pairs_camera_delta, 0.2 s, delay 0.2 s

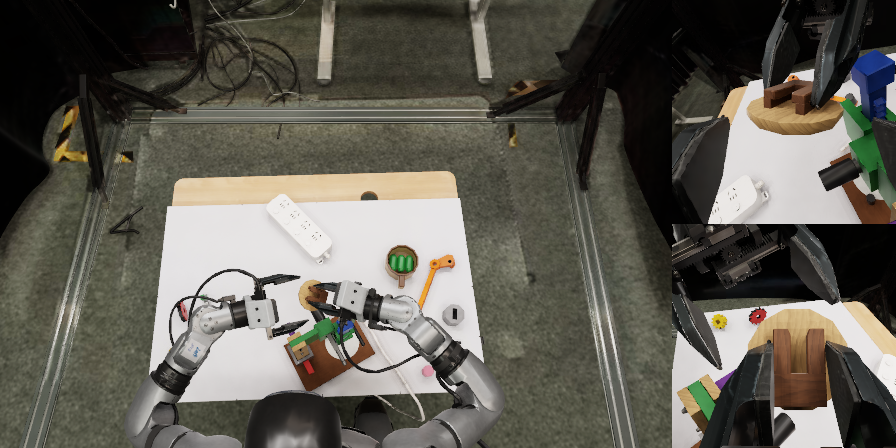R -38 138 917, -93 -14 35, 25 -92 29, 28. L -72 147 916, 91 -17 37, 19 98 -2, 79. Camera 1196, -1 -38 -92

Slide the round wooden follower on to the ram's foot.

R: position x=+0 y=+0 z=+0 grip=-28 | L: position x=+11 y=-2 z=+8 rotation rx=-0.4 ry=-0.5 rz=-0.3 grip=+1
